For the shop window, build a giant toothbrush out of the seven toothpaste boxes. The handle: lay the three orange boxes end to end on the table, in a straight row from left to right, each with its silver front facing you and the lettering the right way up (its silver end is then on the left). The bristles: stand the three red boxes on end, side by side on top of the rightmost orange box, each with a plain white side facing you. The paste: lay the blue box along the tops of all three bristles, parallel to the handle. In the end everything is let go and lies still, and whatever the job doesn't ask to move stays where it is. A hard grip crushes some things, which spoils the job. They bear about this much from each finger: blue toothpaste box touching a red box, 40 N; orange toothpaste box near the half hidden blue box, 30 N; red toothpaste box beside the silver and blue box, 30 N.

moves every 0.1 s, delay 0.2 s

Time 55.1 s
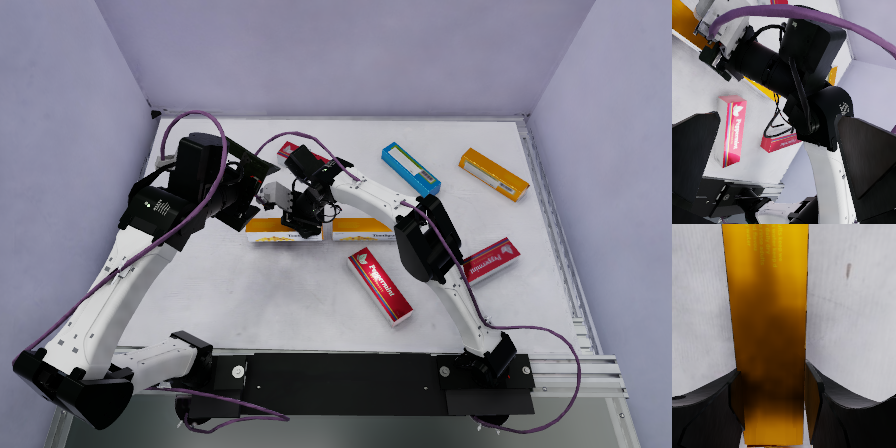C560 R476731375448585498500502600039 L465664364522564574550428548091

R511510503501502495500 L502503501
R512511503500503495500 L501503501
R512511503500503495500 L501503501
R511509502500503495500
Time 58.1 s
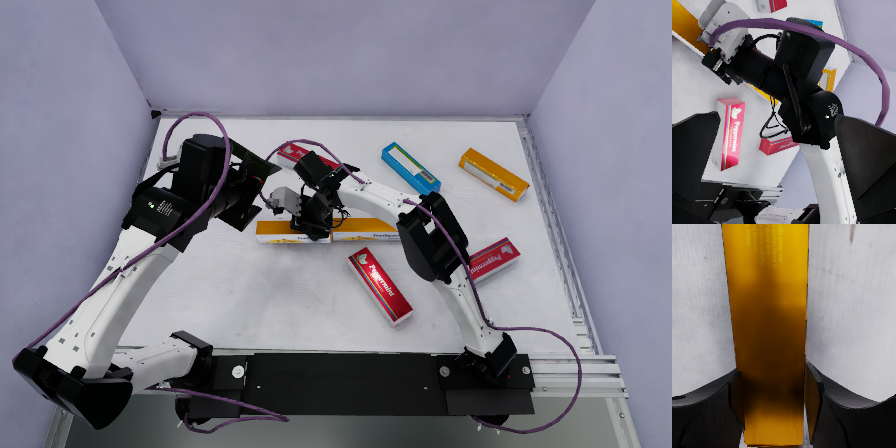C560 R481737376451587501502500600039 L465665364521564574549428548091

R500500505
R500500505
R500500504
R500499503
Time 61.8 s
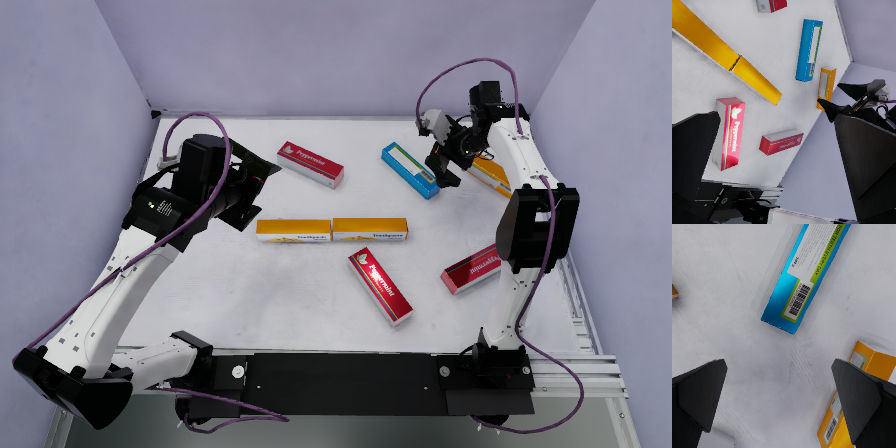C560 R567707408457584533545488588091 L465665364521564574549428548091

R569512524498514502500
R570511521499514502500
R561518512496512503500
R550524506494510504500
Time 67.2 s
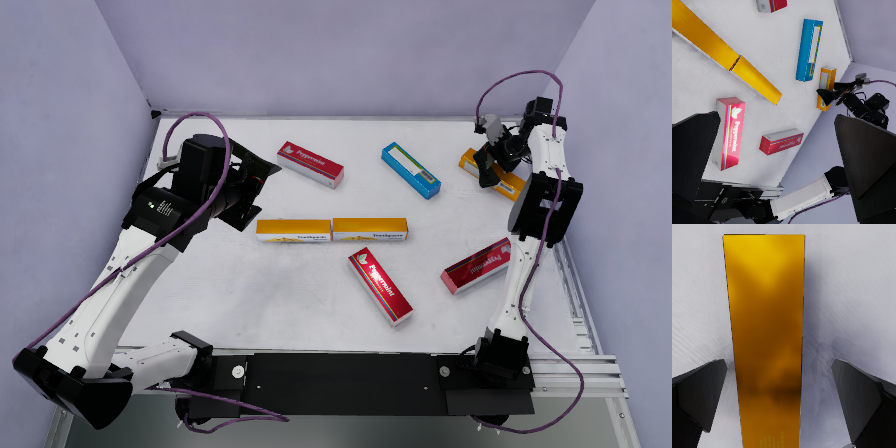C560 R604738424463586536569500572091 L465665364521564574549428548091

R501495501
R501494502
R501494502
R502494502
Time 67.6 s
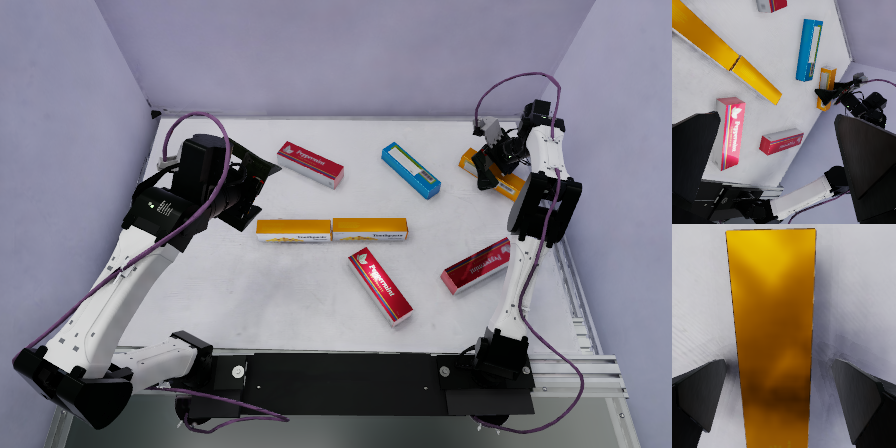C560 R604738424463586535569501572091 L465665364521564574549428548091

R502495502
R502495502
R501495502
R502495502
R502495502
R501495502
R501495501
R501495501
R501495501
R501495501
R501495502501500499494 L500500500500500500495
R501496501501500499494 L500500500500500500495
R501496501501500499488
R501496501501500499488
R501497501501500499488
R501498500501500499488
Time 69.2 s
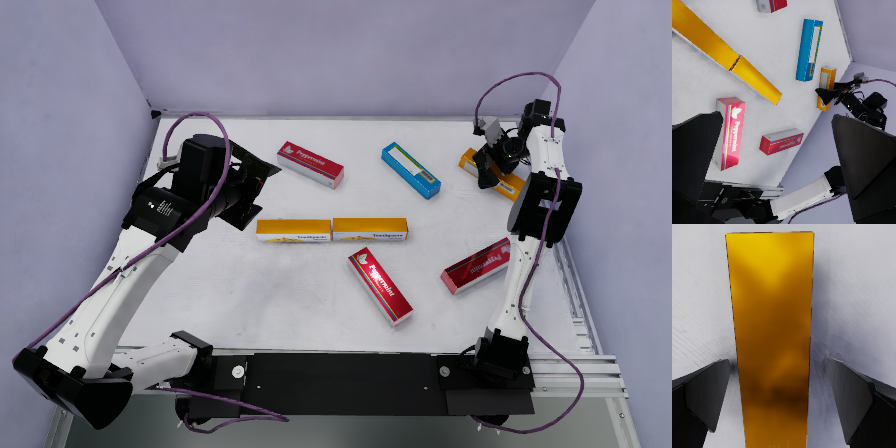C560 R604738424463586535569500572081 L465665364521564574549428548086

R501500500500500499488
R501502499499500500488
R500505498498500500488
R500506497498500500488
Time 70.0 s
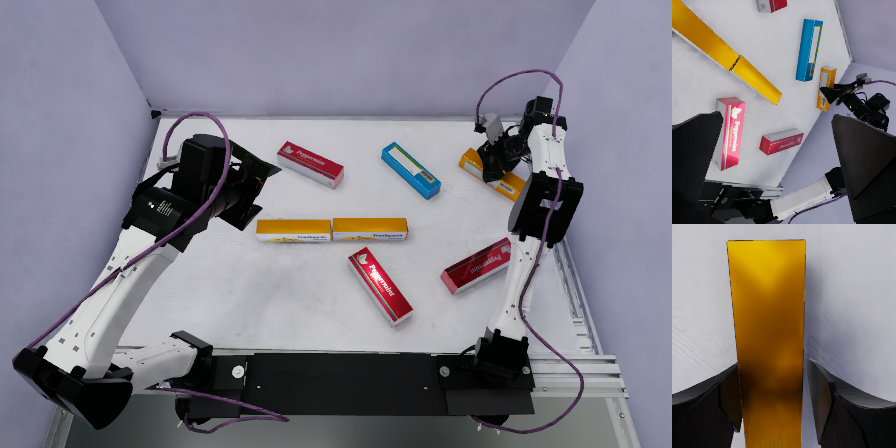C560 R604736425463585537569499572047 L465665364521564574549428548086

R501505499499500500488
R501505500499500500488
R501505500499500500488
R500504500499500500494
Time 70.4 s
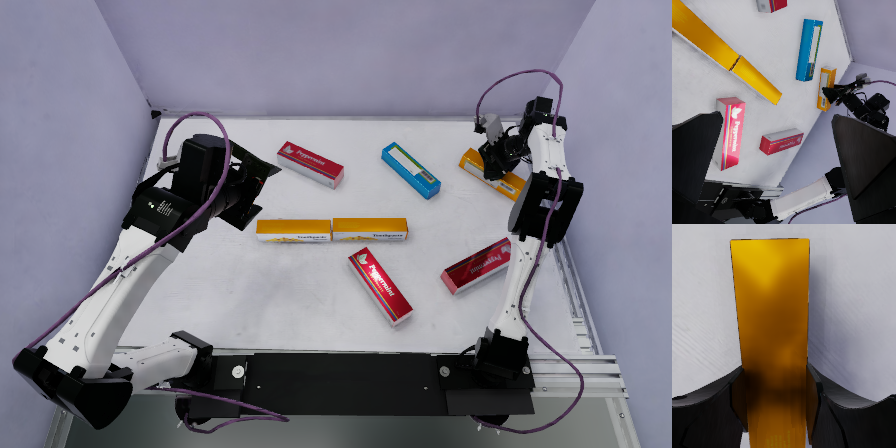C560 R604736424463585536569499572038 L465665364521564574549428548086

R500504499499500500494
R500504499500500500494 L504500505501500499500
R500504499500500500504 L509500510503501498500
R500498499 L522502522506501496500
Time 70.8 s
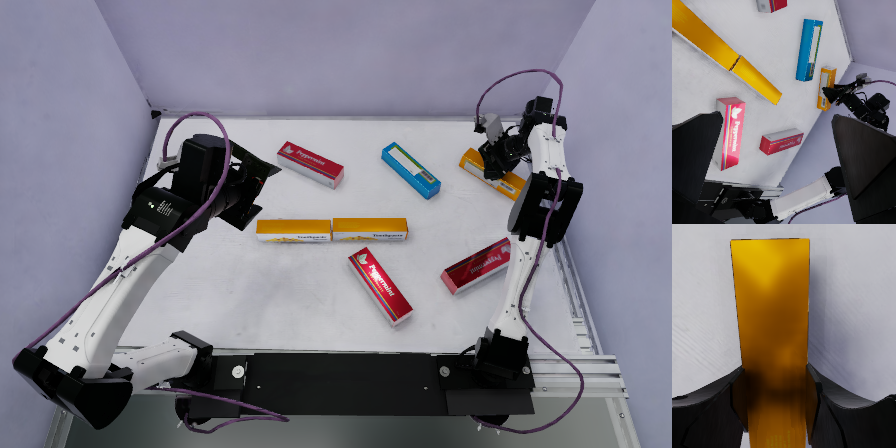C560 R604736424463585536569499572037 L465665364521564574549428548086

R500492499 L533502533510501494500
R495474498501501501500 L544502542514501491500
R490456497503502502500 L549499548517499488500
R469447492501505511500 L552494547520498485500
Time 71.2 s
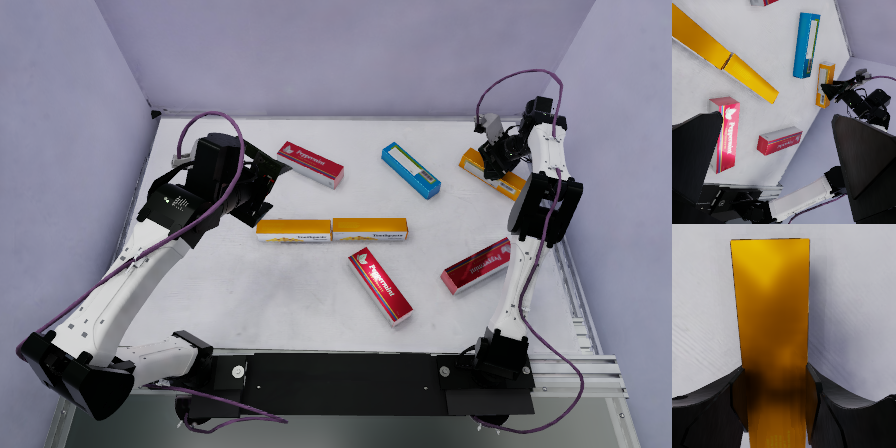C560 R604736424463586536569499572037 L472668368524563574549426546086

R447439488498509519500 L554489545521497483500
R427431483495511527500 L554487539522497481500
R415429479492512532500 L553486534522497480500
R413433473488512535500 L551486527521497478500
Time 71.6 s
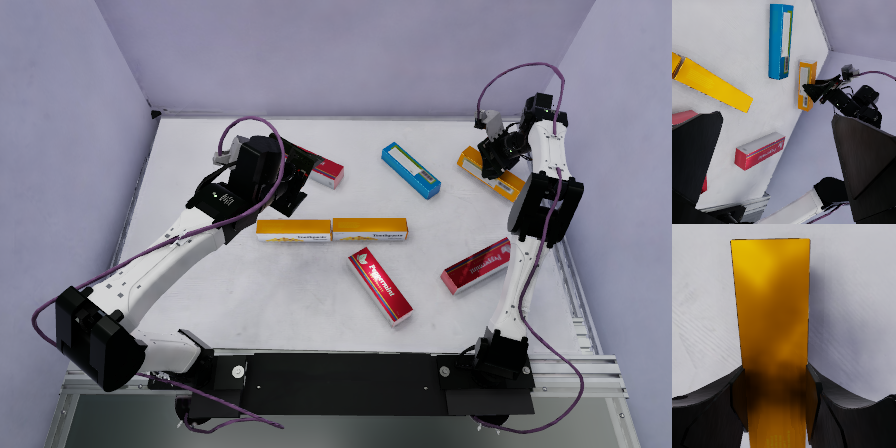C560 R599730422460585535573507568037 L488674378532552579543418537086

R416438469484512536500 L550485521520498477500
R421439464480512536500 L548484514520498475500
R424437462478512535500 L546483508519498474500
R426432459475510535500 L542483501518498473500
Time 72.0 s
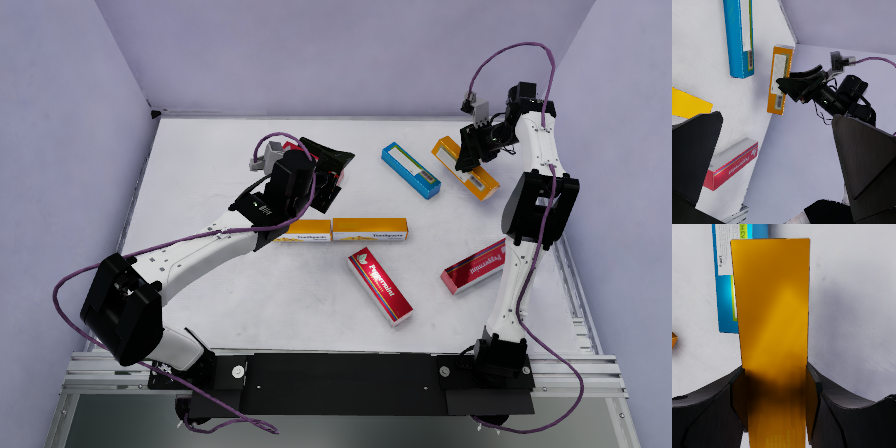C560 R576717416442575531575533558037 L505678384539537584531408525086

R427428457474509535500 L538482496517499472500
R431426455472508534500 L533482489516499471500
R434426452470507533500 L529481485515500470500
R442428453470506531500 L523481479514500469500
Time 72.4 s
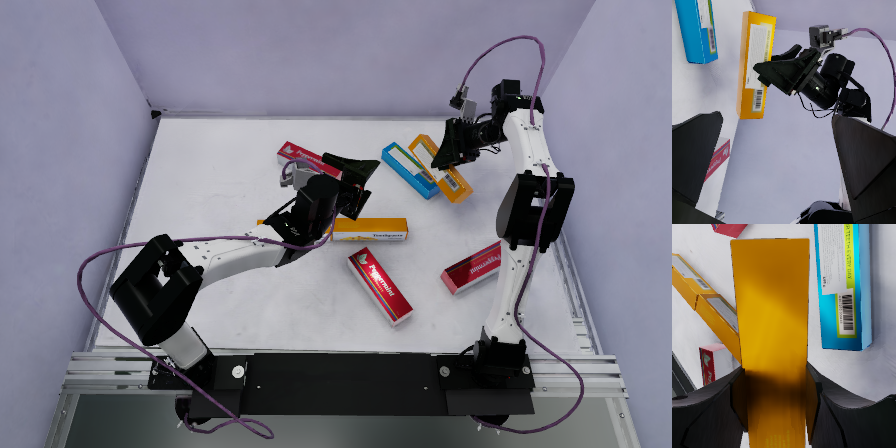C560 R557705408427564523567563539037 L519682382547520586514402515086

R449431455472504529500 L518480476512501469500
R460438461475503525500 L511479475511500470500
R467444466478502522500 L506477475510500471500
R476452472483501518500 L500476478508500474500
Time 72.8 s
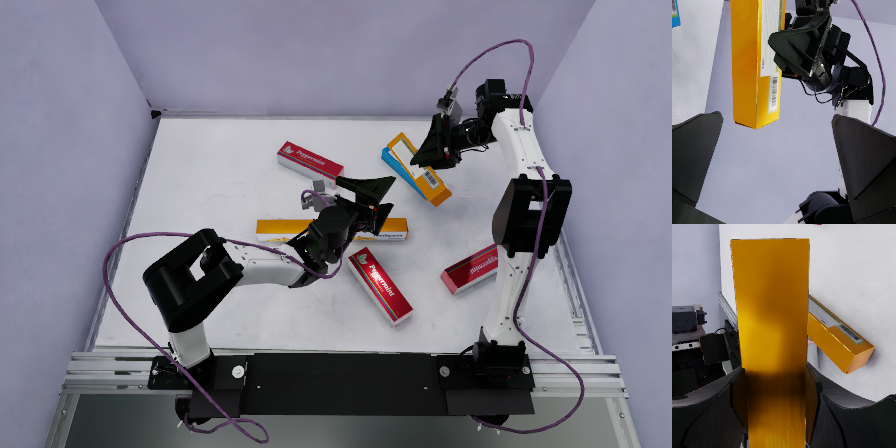C560 R542692398415551513553584515037 L529685374552503585494400507086

R481459476487500515500 L497478481507500477500
R487465480492500512500 L494479487506499482500
R490469483495499510500 L494481491505499485500
R492471484497499509500 L494485495503499490500
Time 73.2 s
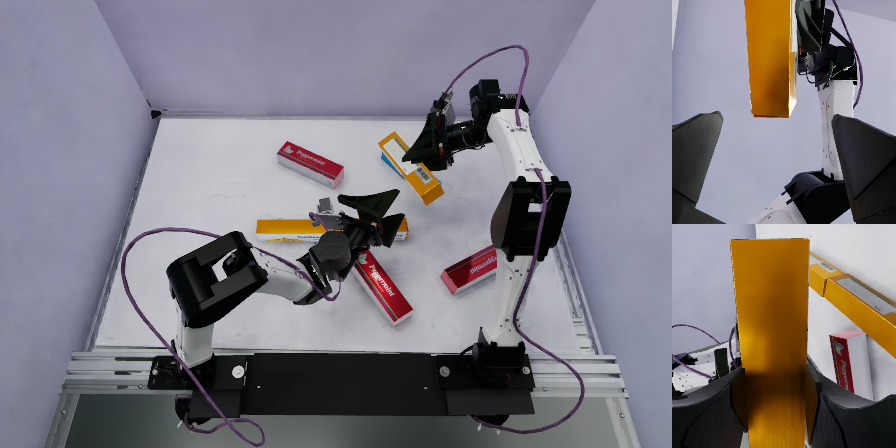C560 R537685394410543508543590500037 L531684367553488584474403502086

R492472486499498509500 L494488498502499492500
R492472487500498508500 L495491499502499495500
R492472487500498508500 L496493499502499496500
R493475488500499507500 L496495499501499497500
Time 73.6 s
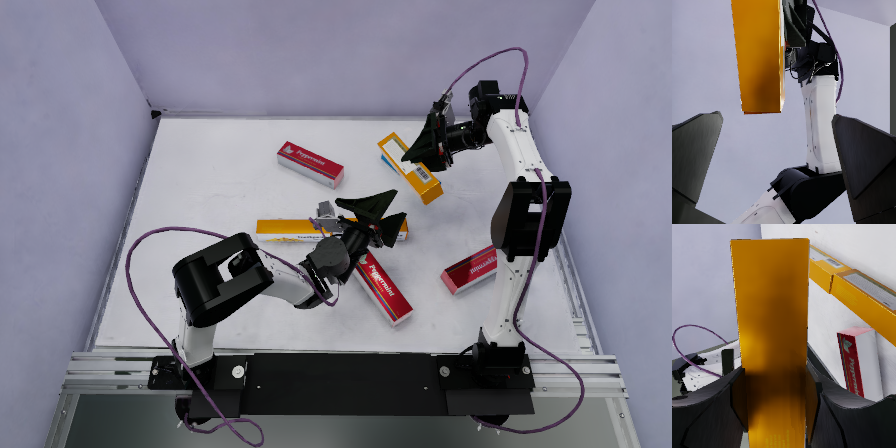C560 R536684393410542508542591498037 L531681366551483584469405501086

R494480491500499506500 L497496499
R497490495499499504500 L499498499
hold
R500506502
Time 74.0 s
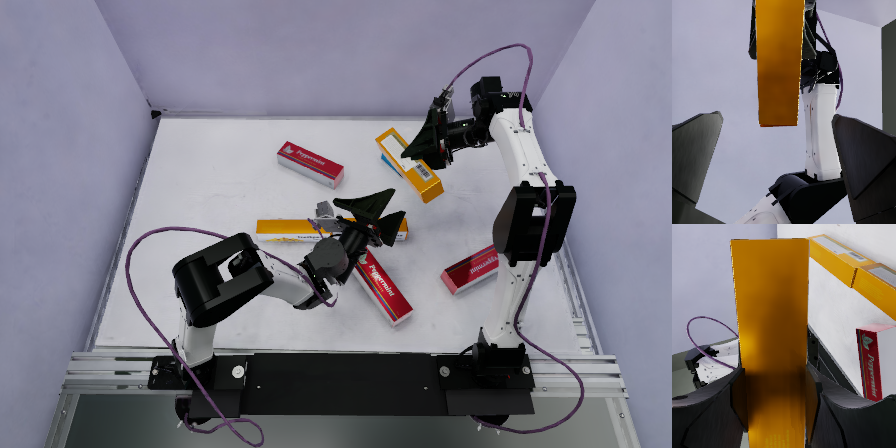C560 R534677390407537507537593499037 L530680366550481584466406499086

R501507504
R501508504
R501508504
R501507504
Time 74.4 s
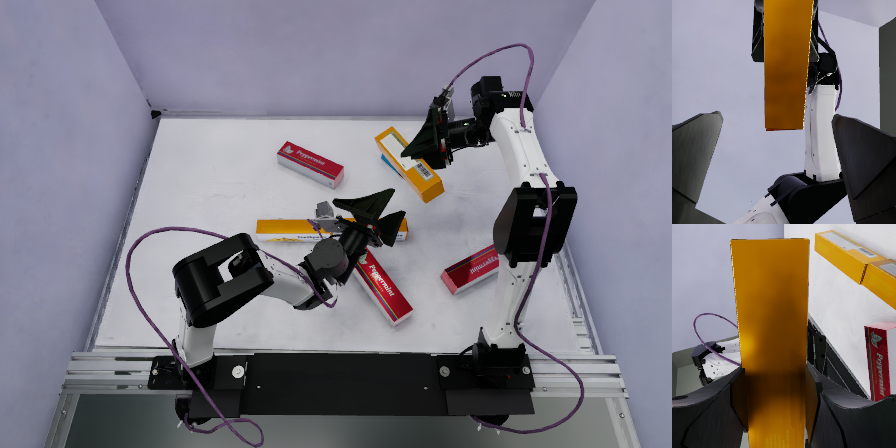C560 R534675389407536506536593498037 L530680366550481585466406499086

R501506504
R501503503
hold
R501498501
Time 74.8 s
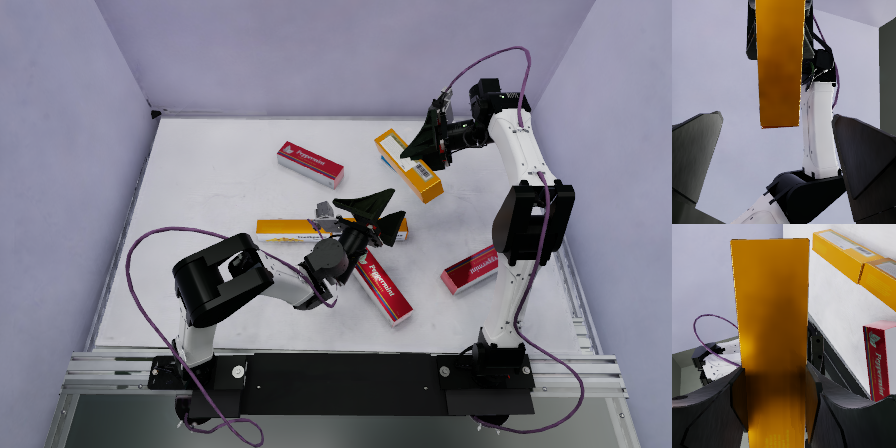C560 R534678390407536506536593496037 L530680366550481585466406499086

R501498501
hold
hold
hold
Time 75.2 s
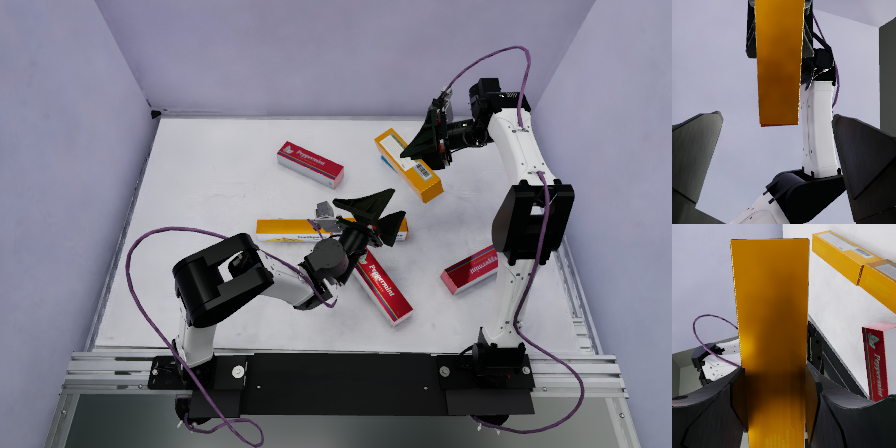C560 R534677390407536506536593497037 L530680366550481585466406499086

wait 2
L503499503
L505498506
L512495512
L518492518
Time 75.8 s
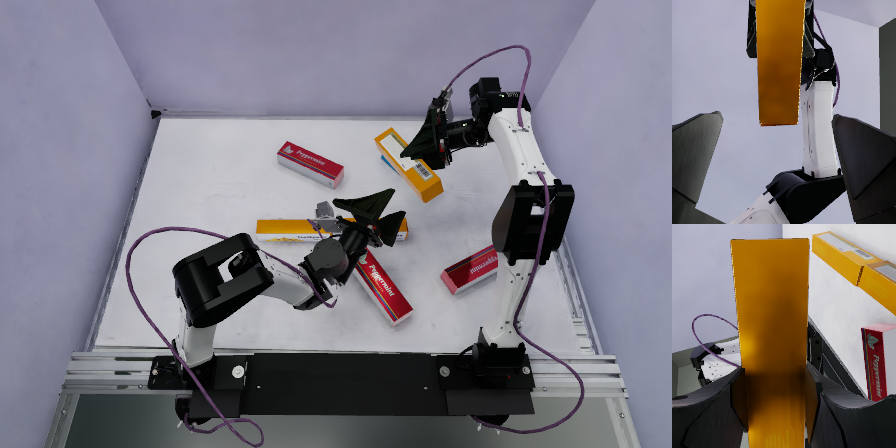C560 R534677390407536506536593498037 L530680366550481585466406499086

L523490524
L524492525499500501500
L522494527
L520495527
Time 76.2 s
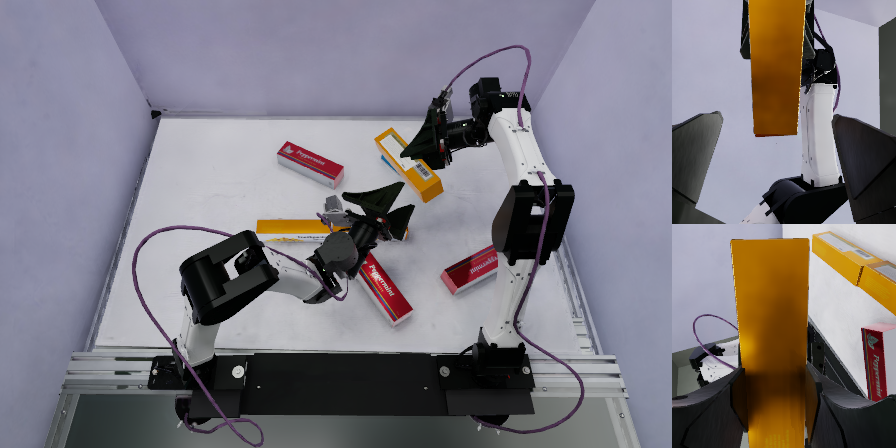C560 R534677390407536506536593498037 L535677369550480584464407499086

L516497524
L514498521
L509499516
L507499514
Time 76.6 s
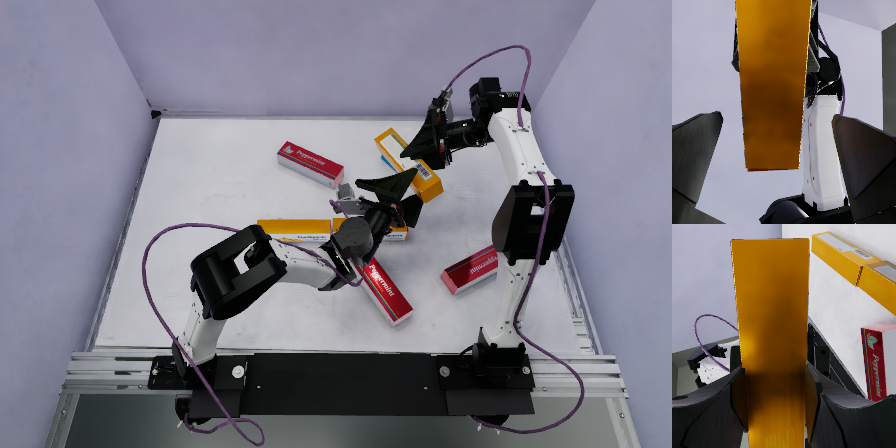C560 R534677390407536506536593498037 L542675375549481585465406499086

L503499511
L502499509
L500498508
L500497508
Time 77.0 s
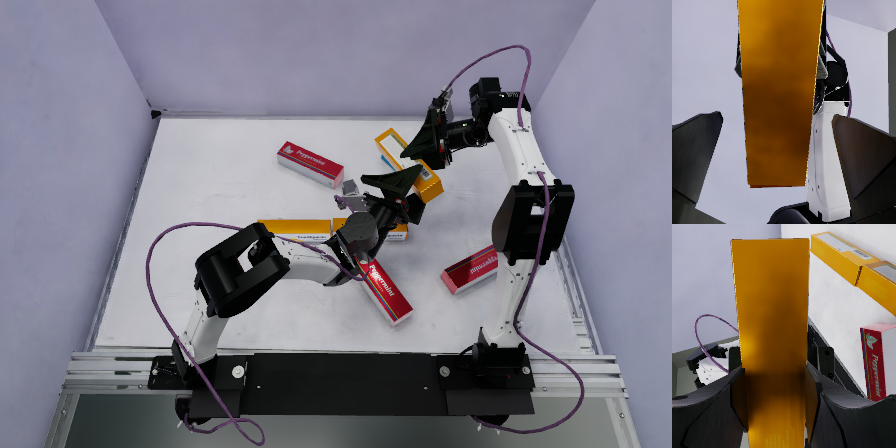C560 R534677390407536506536593498037 L544675377550482585466406500086

L500496508
L500496508
L499497507
L499498504
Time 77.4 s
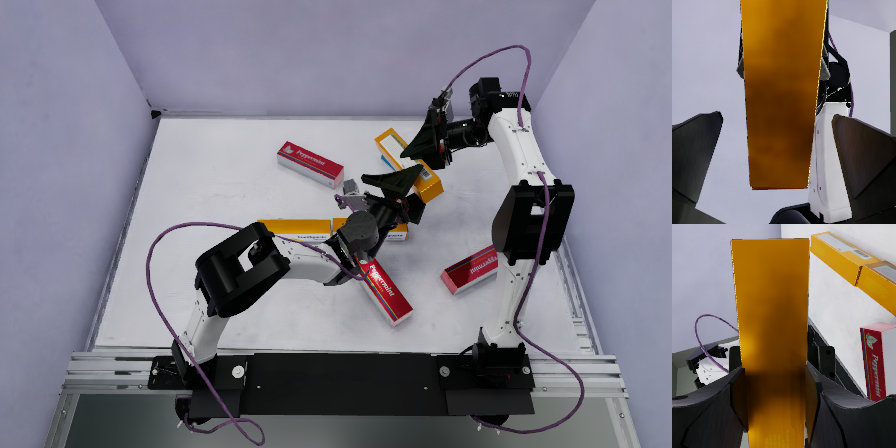C560 R534677390407536506536593498037 L544675378550483585466406500086

hold
hold
hold
hold
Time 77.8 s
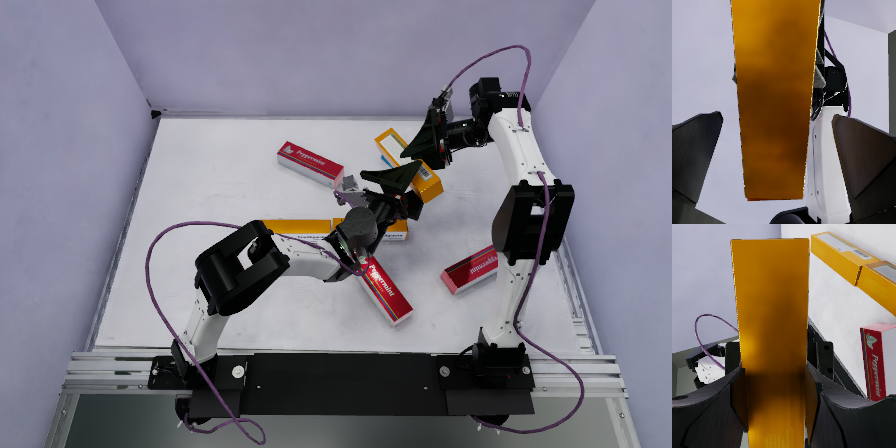C560 R534677390407536506536593498037 L544675379550482585466406500086

hold
L500500499500500499494
L500500499500500500494
L500500500500500500488
L500499499500500500488
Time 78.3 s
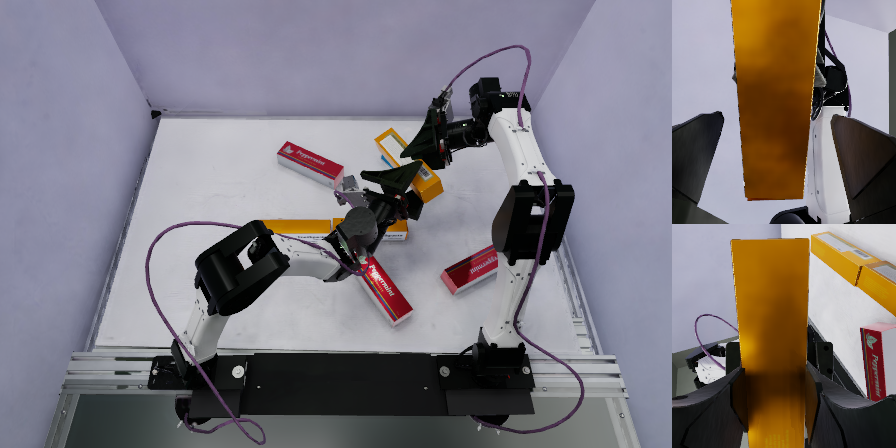C560 R534677390407536506536593498037 L544675379550482585466406500083

L500499499500500500488
L500499499500500500488
L500499500500500500488
L500499500500500500488
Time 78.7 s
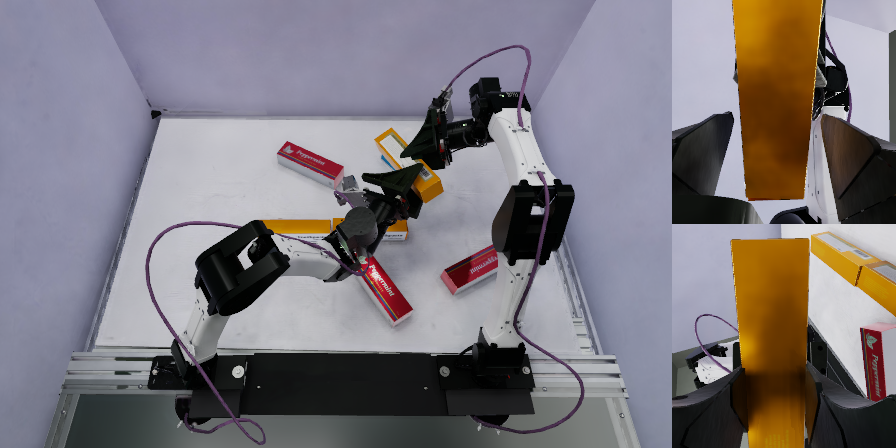C560 R534677390407536506536593498037 L544675379550482585466406500067

L500499500500500500488
L500499500500500500488
L500499499500500499488
L500499500500500499488
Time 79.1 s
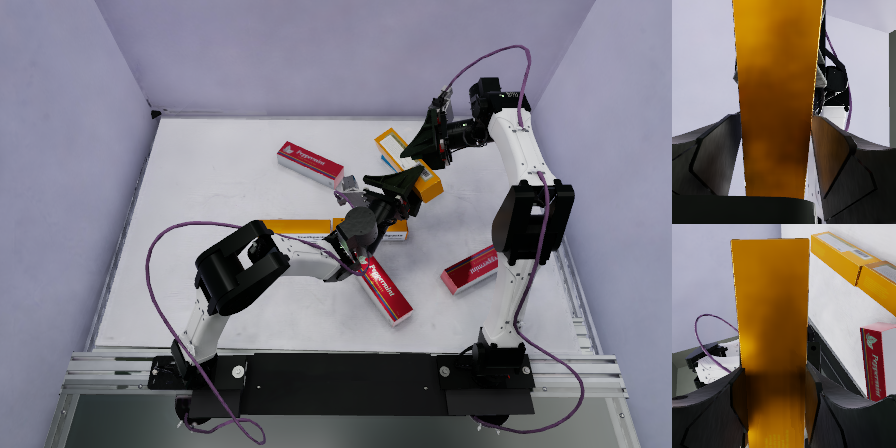C560 R534677390407536506536593498037 L544675379550482585466406500050

L500499499500500500488
L500499499500500500488
L500500499500500500494
L500499500500500500494
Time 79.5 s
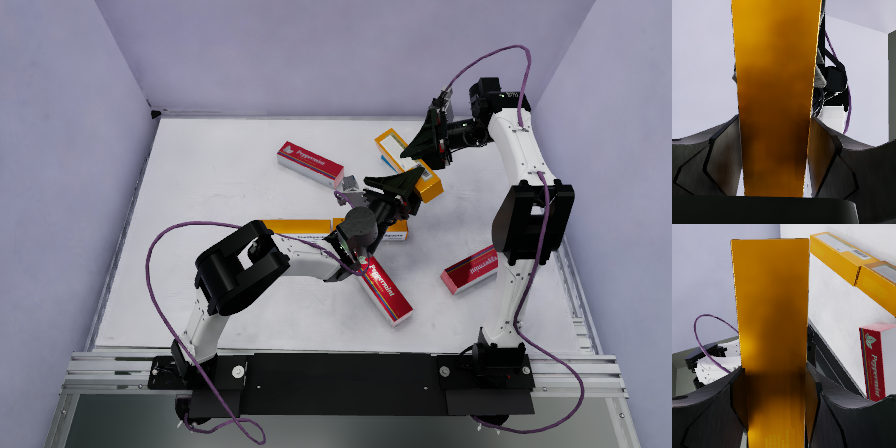C560 R534678390407537506537593498037 L544675379550482585466406501042

L500499500500500500494
L500500500500500500504
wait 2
R500499499500500501540
R500499499500500501540
